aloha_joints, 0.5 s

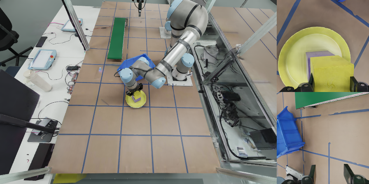R joints 69 -102 115 -87 -53 -28, 416 -216 290, 1 65 -76, 0 -76 -65, 50. L joints -45 -108 -102 -74 94 107, 436 642 116, -22 -13 -97, -85 -47 26, 55. Camera 455 1073 917, -4 -48 -88, -100 0 4
[-0.787, -1.885, -1.784, -1.284, 1.635, 1.867, 0.62, 1.203, -1.777, 2.002, -1.521, -0.917, -0.483, 0.57]

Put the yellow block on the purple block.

[-0.786, -1.884, -1.786, -1.281, 1.633, 1.868, 0.94, 1.203, -1.777, 2.002, -1.521, -0.917, -0.483, 0.57]
